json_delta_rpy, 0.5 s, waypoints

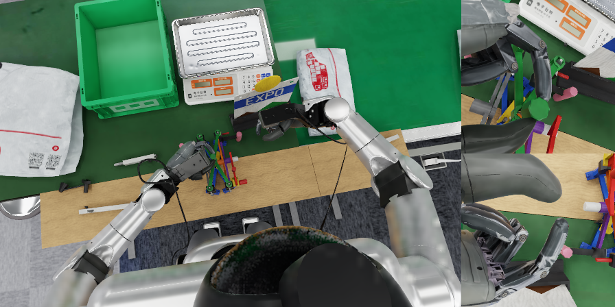R 376 -110 207, -70 55 -45, 69 38 -61, 19, tips 65 141 101, 66 141 131, 26 100 80, 23 99 84, 8 124 87. L 336 37 176, -3 -88 -47, -100 5 -2, 15, tips 38 -137 104, 22 -133 144, -11 -109 87, -17 -111 85, -26 -133 88. Camera 155 10 1008, 22 -3 -98, -13 -99 0

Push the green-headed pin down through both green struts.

{"right": {"position": {"x": 0.0, "y": 0.1, "z": 0.0}, "rotation": {"roll": -0.4, "pitch": -0.4, "yaw": 0.0}, "grip": 0.21, "thumb": {"thumb_x": -0.8, "thumb_y": 1.2, "thumb_z": -1.8}, "index": {"index_x": -0.4, "index_y": -1.6, "index_z": -0.5}, "ring": {"ring_x": 0.0, "ring_y": 0.0, "ring_z": -0.1}}, "left": {"position": {"x": 1.5, "y": -1.0, "z": -6.0}, "rotation": {"roll": 0.8, "pitch": 0.1, "yaw": -0.1}, "grip": 0.00, "thumb": {"thumb_x": 0.0, "thumb_y": 0.0, "thumb_z": 0.1}, "index": {"index_x": 0.0, "index_y": 0.1, "index_z": 0.0}, "middle": {"middle_x": 0.0, "middle_y": 0.0, "middle_z": -0.1}}}
